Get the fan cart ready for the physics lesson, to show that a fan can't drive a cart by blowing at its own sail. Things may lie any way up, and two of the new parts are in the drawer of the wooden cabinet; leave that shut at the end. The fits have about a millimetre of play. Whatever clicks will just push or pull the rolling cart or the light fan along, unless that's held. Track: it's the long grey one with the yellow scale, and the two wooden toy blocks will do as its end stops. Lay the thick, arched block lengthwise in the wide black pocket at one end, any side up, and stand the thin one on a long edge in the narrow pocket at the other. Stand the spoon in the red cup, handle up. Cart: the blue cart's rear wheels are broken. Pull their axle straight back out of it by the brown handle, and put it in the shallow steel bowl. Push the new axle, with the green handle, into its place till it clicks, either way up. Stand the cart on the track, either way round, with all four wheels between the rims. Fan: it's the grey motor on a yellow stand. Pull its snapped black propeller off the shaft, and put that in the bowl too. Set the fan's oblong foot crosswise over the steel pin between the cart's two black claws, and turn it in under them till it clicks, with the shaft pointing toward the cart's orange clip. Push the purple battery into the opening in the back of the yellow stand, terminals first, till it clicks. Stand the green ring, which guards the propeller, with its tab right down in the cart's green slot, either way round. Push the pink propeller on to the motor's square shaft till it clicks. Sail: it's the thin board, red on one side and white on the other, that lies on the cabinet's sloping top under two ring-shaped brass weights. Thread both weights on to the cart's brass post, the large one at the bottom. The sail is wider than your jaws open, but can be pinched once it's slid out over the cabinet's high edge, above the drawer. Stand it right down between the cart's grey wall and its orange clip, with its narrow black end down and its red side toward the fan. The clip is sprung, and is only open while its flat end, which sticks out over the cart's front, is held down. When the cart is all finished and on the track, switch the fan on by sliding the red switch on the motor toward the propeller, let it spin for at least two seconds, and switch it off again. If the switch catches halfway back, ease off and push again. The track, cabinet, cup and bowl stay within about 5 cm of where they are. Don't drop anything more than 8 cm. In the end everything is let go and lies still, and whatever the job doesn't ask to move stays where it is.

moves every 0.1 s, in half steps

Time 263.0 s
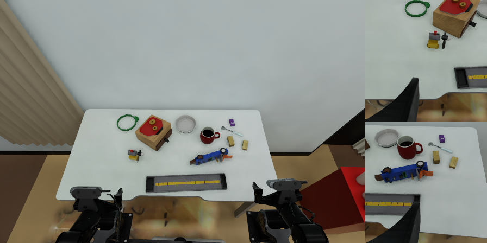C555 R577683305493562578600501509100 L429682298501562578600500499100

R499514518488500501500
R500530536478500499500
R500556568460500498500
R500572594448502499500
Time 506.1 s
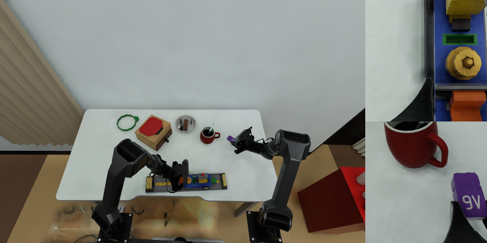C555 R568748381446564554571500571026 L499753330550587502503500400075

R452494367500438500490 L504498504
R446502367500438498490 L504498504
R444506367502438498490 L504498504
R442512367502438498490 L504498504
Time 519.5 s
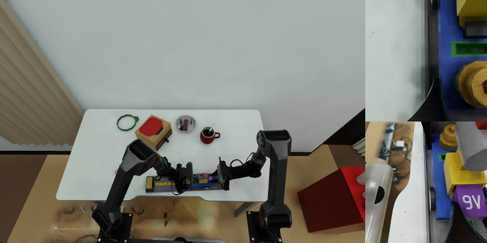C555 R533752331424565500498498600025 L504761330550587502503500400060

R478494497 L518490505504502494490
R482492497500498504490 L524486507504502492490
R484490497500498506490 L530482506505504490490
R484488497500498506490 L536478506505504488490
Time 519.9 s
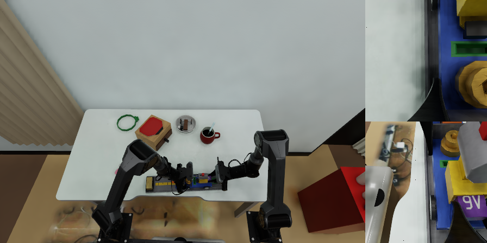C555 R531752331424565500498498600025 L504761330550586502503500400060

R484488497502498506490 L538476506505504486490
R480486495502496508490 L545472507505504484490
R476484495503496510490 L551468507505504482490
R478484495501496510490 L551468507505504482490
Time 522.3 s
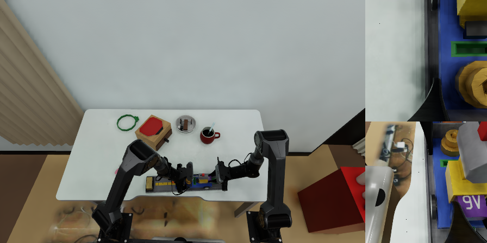C555 R531752331424565500498498600025 L504761330550587502503501400060

hold
hold
hold
R505498510504502500514 L494504498500500502516
R505498518504504500513 L488508495498500504516
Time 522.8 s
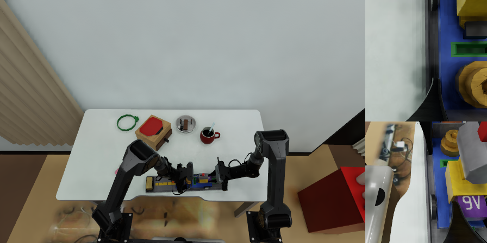C555 R531752331424565500498498600027 L505761330550587502503501400062

R505498516504504500511 L488508495498500504513
R505502510 L484512493498500506500
R512496505 L488502493498500506500
R518490505 L494490492496500506500
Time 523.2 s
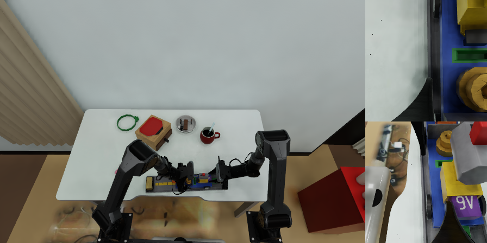C555 R532751333424565502500497600038 L506759331552586503504501400075

R532478502 L494472496496496508500
R544468497 L492460500497494510500
R542472493 L461454522499482510500
R533482490 L432452540499470510500
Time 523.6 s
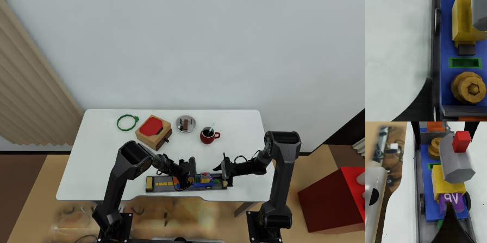C555 R537745335423564505501494600038 L508748333553585505508501400075

R519496487496498496500 L399454558503458510500
R511504485496498496500 L374458570505450512500
R507508488496498496500 L366462574507446512460
R507508488 L364466574509442511460
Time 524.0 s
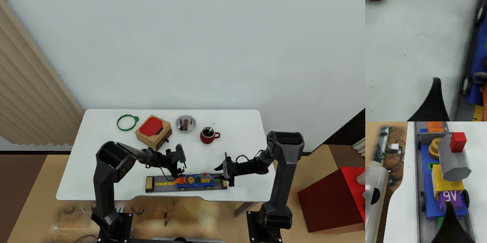C555 R539744335423564504501495600038 L493737346550583523533506406051

R507508488 L362478574507438512465
R507508488 L360486575505438514485
R507508490 L358498575501438516495
R505508488 L356506575499436516500
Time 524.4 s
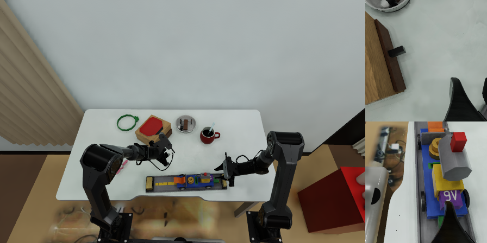C555 R539744334423564504501495600038 L475731360537583542562512422026

R505508488 L356512579497434514500
R505508490 L357514583497432512500
R505508490 L356520579495434512500
R505508490 L354528575491434511500
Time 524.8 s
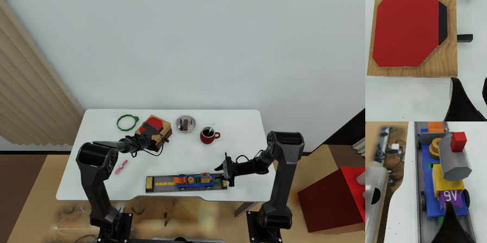C555 R539744334423564504501495600038 L458729375520582553583514446026

R505508490 L354530571490436509500
R505508490 L356532571490436507500
R505506490 L358536567488436503500
R504504492 L362542564488438501500
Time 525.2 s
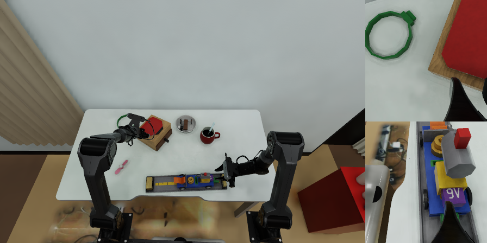C555 R539745334424565503501496600038 L435730393499582558597515481026

R502504496 L365554560486442499500
L369564556486444497500
L373576552486448495500
L375586550486450493500
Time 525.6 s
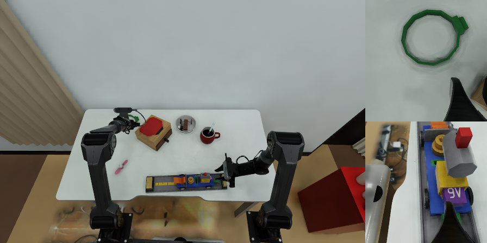C555 R539745333424565503500496600038 L416736407485582555599510511026

L378594545487454491500
L382598543489456491500
L400590532489462489500
L413582521491468489500
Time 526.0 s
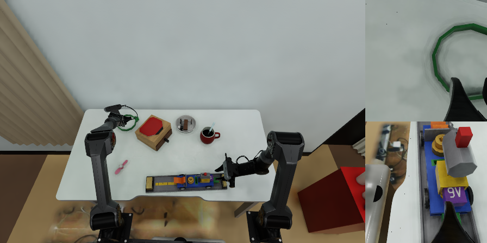C555 R539745333424565503501496600038 L401746418479583552595504531026

L436568506489474489500
L454556495489480489500
L471546482488486493500
L480538475486492497500
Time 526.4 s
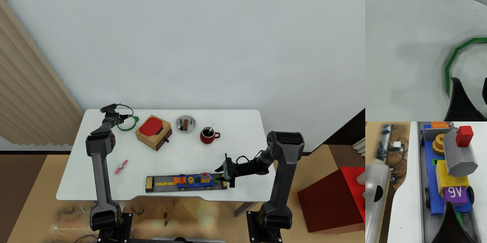C555 R539745333424565503501497600038 L394751422478583551591498542026

L484534473486496499500
L486534473486498499500
L486534473488498499500
L484534471488498501500
